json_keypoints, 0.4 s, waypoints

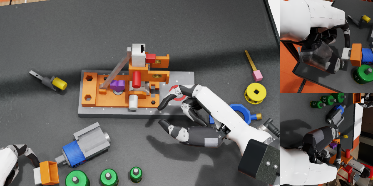R 310 -28 148, 12 96 -25, 98 -8 16, 17, tips 11 89 181, 0 121 181, -11 82 116, -28 85 117, -46 87 119. L 253 189 78, 5 -57 -82, -100 -3 -4, 27, tips 6 -80 184, -4 -125 180, -16 -83 118, -33 -83 117, -51 -87 118. Camera 94 36 769, 39 -5 -92, -14 -99 0
{"right": {"points": [294.9, -143.4, 177.7, 291.3, -26.5, 145.0, 327.7, -29.6, 151.0], "thumb": [10.5, 88.7, 181.1], "index": [-0.3, 120.8, 181.1], "middle": [-10.7, 82.4, 116.3], "ring": [-28.1, 84.8, 117.1], "little": [-46.0, 87.2, 119.0]}, "left": {"points": [246.8, 257.2, 176.9, 229.5, 188.5, 77.3, 276.2, 189.8, 79.3], "thumb": [5.8, -80.3, 183.9], "index": [-4.1, -125.2, 180.0], "middle": [-15.6, -83.2, 117.6], "ring": [-33.0, -83.3, 116.8], "little": [-50.8, -87.1, 118.0]}}

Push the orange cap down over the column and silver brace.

{"right": {"points": [294.9, -143.2, 177.8, 288.8, -26.2, 144.6, 330.3, -29.6, 151.6], "thumb": [10.5, 89.1, 181.0], "index": [-0.3, 120.4, 181.0]}, "left": {"points": [283.1, 202.2, 262.8, 281.7, 151.9, 153.4, 299.6, 144.5, 158.4], "index": [-4.1, -125.1, 180.0]}}
